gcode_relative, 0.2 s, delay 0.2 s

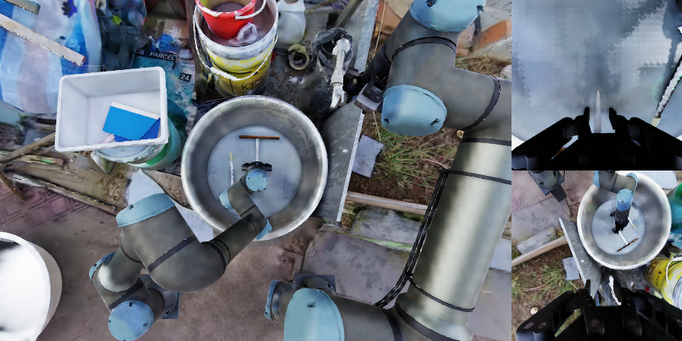R 600 -340 641, 7 -5 -100, 57 82 0, 46. L 556 -78 99, 39 0 -92, 1 100 1, 40. Camera 314 -74 1202, 19 0 -98, 0 -100 0

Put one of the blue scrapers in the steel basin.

T1 G91 G1 X0.0 Y0.0 Z0.0 A0.0 B0.0 C0.0 S45.5
T2 G91 G1 X2.0 Y9.5 Z47.9 A-0.4 B3.8 C-0.8 S31.1
